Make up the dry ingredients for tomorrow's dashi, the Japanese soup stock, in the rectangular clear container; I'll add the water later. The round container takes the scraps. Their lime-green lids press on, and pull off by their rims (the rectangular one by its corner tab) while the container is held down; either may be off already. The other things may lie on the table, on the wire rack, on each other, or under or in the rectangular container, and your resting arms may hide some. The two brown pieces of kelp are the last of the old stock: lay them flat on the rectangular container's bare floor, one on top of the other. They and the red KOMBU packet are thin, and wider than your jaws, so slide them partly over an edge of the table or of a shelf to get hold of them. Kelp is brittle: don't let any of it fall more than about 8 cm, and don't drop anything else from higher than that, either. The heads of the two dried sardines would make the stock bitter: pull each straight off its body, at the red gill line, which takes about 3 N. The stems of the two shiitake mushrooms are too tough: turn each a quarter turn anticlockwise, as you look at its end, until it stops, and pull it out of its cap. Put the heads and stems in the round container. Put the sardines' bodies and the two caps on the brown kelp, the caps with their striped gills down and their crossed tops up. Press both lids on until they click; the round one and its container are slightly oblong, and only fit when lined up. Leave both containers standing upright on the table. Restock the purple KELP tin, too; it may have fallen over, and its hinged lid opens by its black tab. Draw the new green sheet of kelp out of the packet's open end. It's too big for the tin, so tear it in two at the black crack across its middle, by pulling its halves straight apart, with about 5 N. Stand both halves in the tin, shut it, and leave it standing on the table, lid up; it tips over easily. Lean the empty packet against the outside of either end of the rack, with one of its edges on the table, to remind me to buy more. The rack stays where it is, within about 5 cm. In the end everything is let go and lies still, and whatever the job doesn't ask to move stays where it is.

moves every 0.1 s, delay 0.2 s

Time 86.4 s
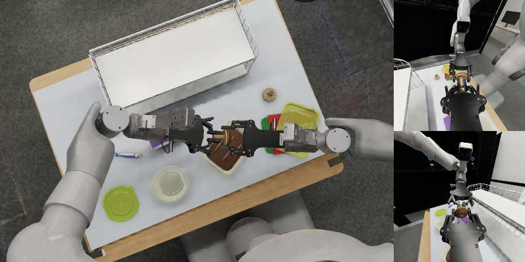C586 R512781268400500503503501600040e641733255 L512782270592539491497483402011e436710215

R510503501 L489505501
R511504502 L487505501
R506504500 L494502499
R504504500 L497501499
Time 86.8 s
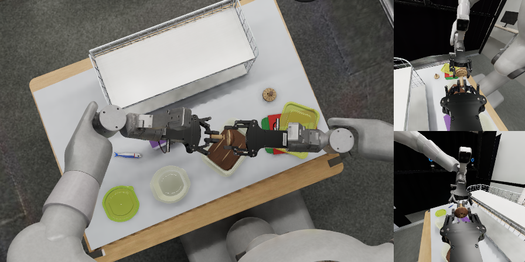C586 R514780268400499503503500600040e642732255 L509783270592539490497483402011e435710215

R503504500 L498501500
R503505501 L498501500
R503505501 L498501500
R503505501
R503505501
R503505501
R502503500
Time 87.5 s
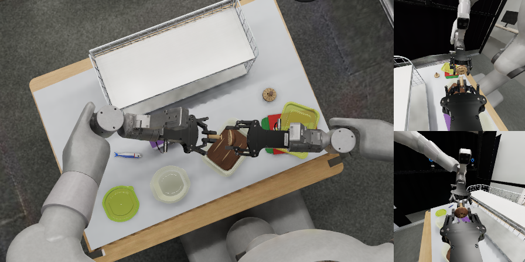C586 R515780268400499503503500600040e642732254 L508783270592539491497482402011e435710215

R501502500
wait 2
R500500500497502493490 L492510491497501507490
R500499500494505486490 L483520482494502514490
R500494501497503491490 L488512489496501509490
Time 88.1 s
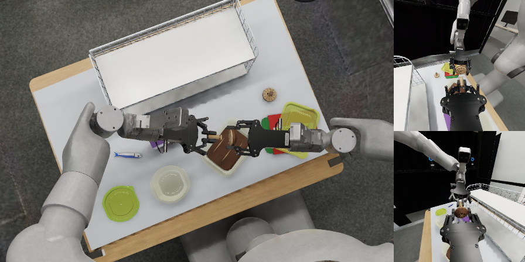C586 R515782268400502504504502600040e643731254 L507784269591541490497481402011e435710214

R500493501498503491490 L489511489498500510490
R500496502496505486490 L484518483496501515490
R499493501497503491490 L488511488497501510490
R499496502497503491490 L489511489500501510490
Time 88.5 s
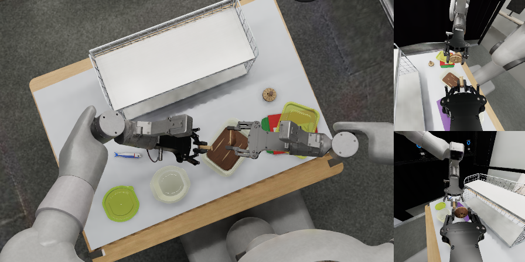C586 R515782268403521510511507599040e647725254 L501792262582556485500475403011e433705213

R499503503495505486490 L483519483500502516490
R498497501498502492490 L489511488499501510490
R497501501498502491490 L490510489501501510490
R499511502496505485490 L483518484503501516490
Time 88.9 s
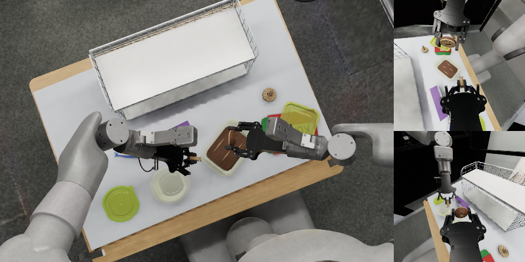C586 R515783268408538513518512598040e648722255 L495798256570569483502473404011e431700211

R495512501495505485490 L481519480505502517490e489496480
R495515500495505485490 L482518480506502516490e488501477
R495517500495505485490 L485518482507501514490
R493517499495504485490 L486518482508501515490
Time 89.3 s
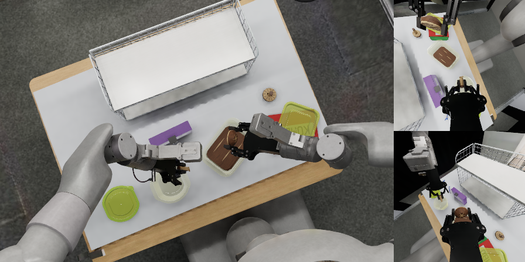C586 R516790268420558516529513595040e645724258 L487806250552584485505479402011e429697207

R493518501495504484490e473524507 L486515484508501513490
R493517502495505485490e471526506 L489512485508501511490e491508477
R494520499494506485490 L491514489507501509490e493514479
R495521498494505484490 L497515490505500505490
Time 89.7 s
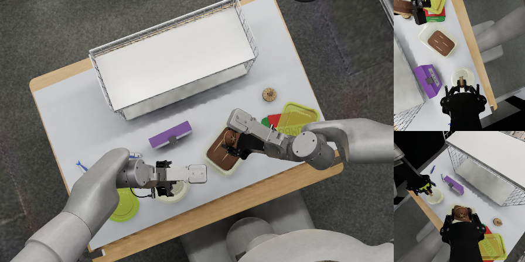C586 R516799269439578516539512591040e635731262 L480814243532594495507493400011e425697200

R493520500494505485490 L500523494503500503490
R492519502495505485490 L502530496501500502490
R493520501495505484490 L504529497e505524504
R493520500494505484490 L504524498e504523501
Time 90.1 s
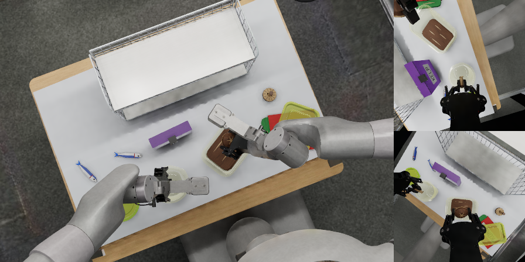C586 R517809268462592512550510586040e621740264 L478822240525597502507500400011e424702196

R494519501495505486490 L504518499
R494518502496504487490 L504514501
R496517501496503488490e465489515 L503507502500500500514
R495515502497503490490e469485517 L502502502500500500513
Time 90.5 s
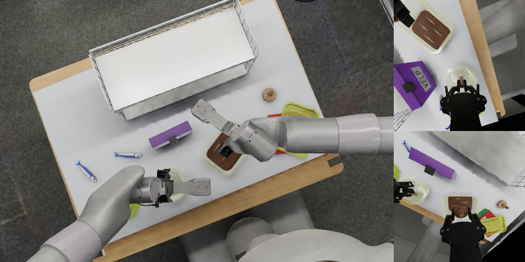C586 R517819268485599505558504581040e606744266 L479831239524597501507500400011e426710198

R496518509500502493490 L501499502501500500510
R496526505500501495490
R499531500 L500492501
R499532497e488500499 L499485501
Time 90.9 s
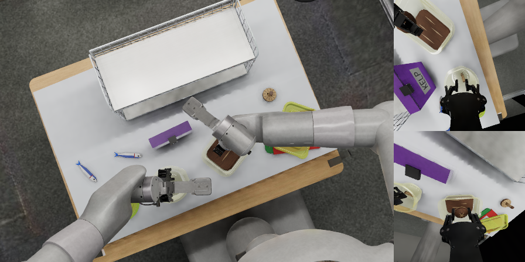C586 R516827268498600501562500579040e595742269 L480832239524597501506500400022e426710198

R500525498e491497502 L497476502
R499514504 L496470502
R498505503501500501514 L496466503e492486481
R498502500500500501507 L496464503e492487480
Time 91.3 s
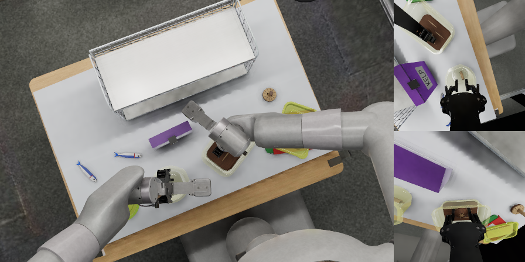C586 R516839268500600500562499579040e590743268 L479825239524597501506500400022e425707196

R499501500500500500505 L498478503
L499492504
R500492500 L501499501
R500485500
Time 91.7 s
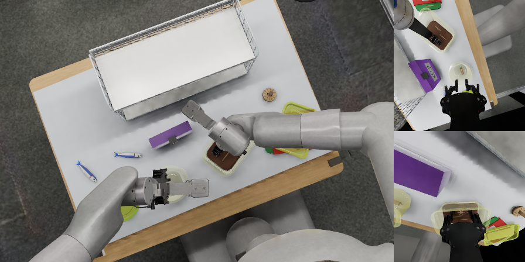C586 R516840268500600501562500578047e590743268 L478815239524597502507500400022e422702190

R498477502
R498475504e502485513
R498478504e501483513
R499482507
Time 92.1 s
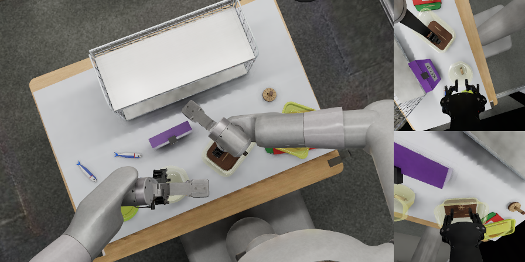C586 R516835267501600500562500578047e591742269 L478815239524597502507500400022e422702190

R499485504
R499487503
R499489503e499487509
R499491503e497486509
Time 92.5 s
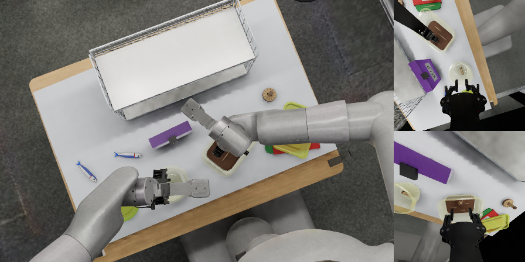C586 R516827267500600500562500579047e591737273 L478815239524597502507500400022e422702190

R499491505
R499492503
R499493502
R499493503e497489506
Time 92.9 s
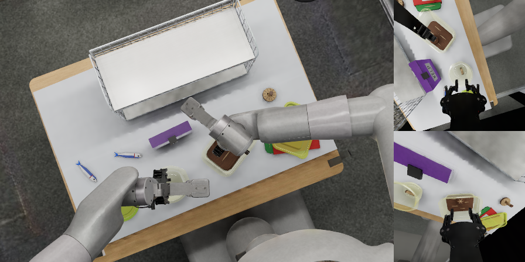C586 R516824267500600500562500579047e591733275 L478815239524597502507500400022e422702190

R499495503e497490506
R499497505
R499499502
hold
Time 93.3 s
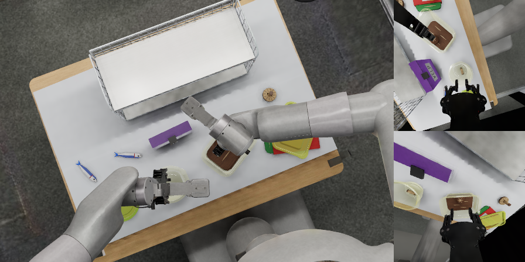C586 R516822268500600500562500579047e592731277 L478815239524597502507500400022e422703190

R499499501
R499499501
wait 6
R511495505502498504500 L511502510502498498500
R522490510504495508500 L522505520504496496500
R530489515504495508500 L527507522505495496500
R522493510502497505500 L518506514503497498500
R522492510503497505500 L519506513503497497500
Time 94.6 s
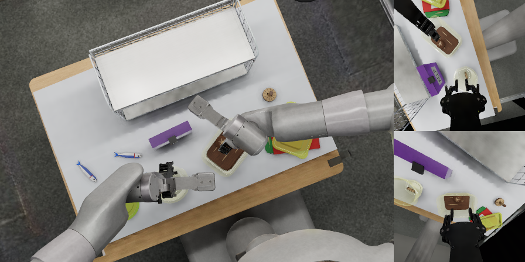C586 R520819270492600504558501582047e600729278 L484816245527596507511505401022e424705193

R525489511504495507500 L523507519504495496500
R531489513504495508500 L527508521504495496500
R523493509502497505500 L518506514503496497500e506517504
R524493509502498504500 L519505513503496497500e506519502
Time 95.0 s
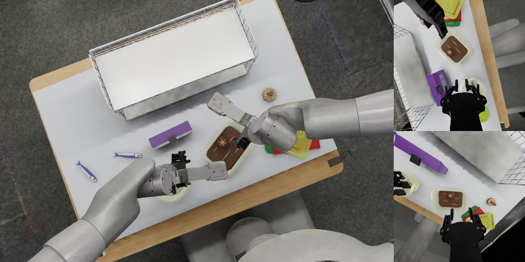C586 R527816274483598508553503585047e614725277 L491817252530594514516509402022e426709197

R524490511504495507500 L522507518503494496500
R531489514505496508500 L528508521504493494500
R523493510503498505500 L518506513502495496500
R523493510502498505500 L519506512501495496500
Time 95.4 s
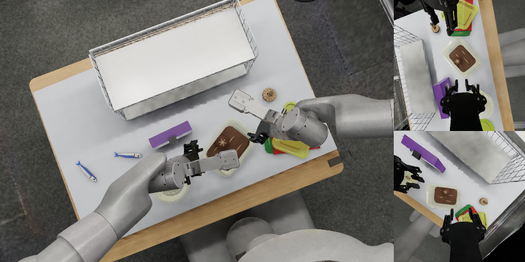C586 R537811278470595511545504589047e630718272 L502820261534591523525515404022e429718200

R524489511504495508500 L523507520503493495500
R532489515505496508500 L528508521503493495500
R524493510502498504500 L519506513501495496500
R524493510502498504500 L519506514501494496500
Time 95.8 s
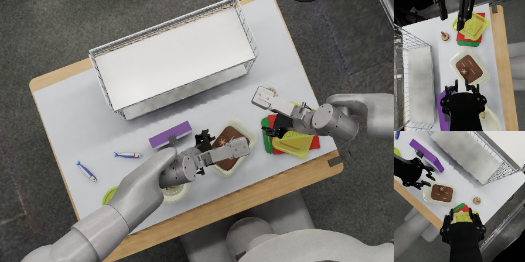C586 R546807282459590514538504592047e643711265 L511822269538588530535517408022e434724204

R524489512504495508500 L522507520502492495500
R532489515505496508500 L529507521501492494500e521527503
R524493511503498504500 L519506513501494496500e515520500
R524494511503498504500 L519507513500493495500
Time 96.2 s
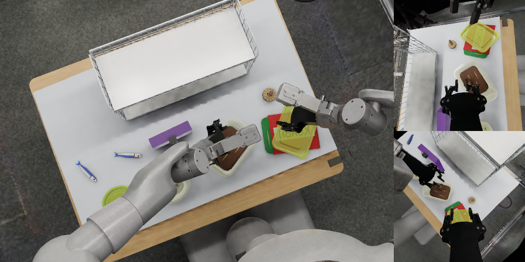C586 R554803286449585514531503595047e653704257 L519824277540584537545517412022e440731207

R525490513504496508500 L523508519500491494500
R533490516504497508500 L529507522500490493500
R524495510503498504500 L519505513499493496500
R513500504 L519505514499493496500
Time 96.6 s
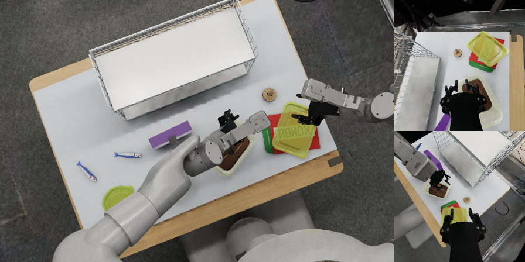C586 R563799290439578515525501597047e658699248 L528826285541581542556514418022e448739209

R504501500 L522507520499490495500
R502501500 L527507519498490494500
R502501500 L519506513498493496500
R502501500 L514505511499494497500e520512500
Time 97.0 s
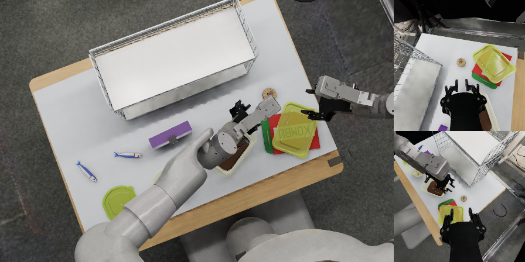C586 R567798292437576516524500597047e660697245 L537828292541578547566510426022e457745211

R502501500 L513505511499494497500e519511499
R502501500 L514505508498495496500
L510504507498496497500
L507503506499496498500
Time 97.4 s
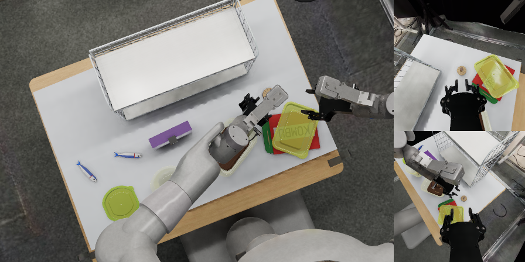C586 R567798292437576516524500597047e660697245 L544829298541577549573505432022e465749212

L506503505499497499500
L506503503499498499500
L505502503499498499500
L504503503499498498500
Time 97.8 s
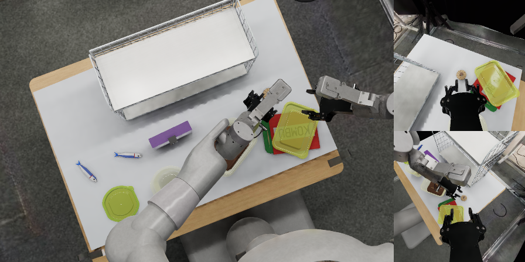C586 R568798292437576516524500597047e660697245 L547830300540577550576502435022e470751213

L504502503499498498500
L504502502499498499500
L503502501
L501502500
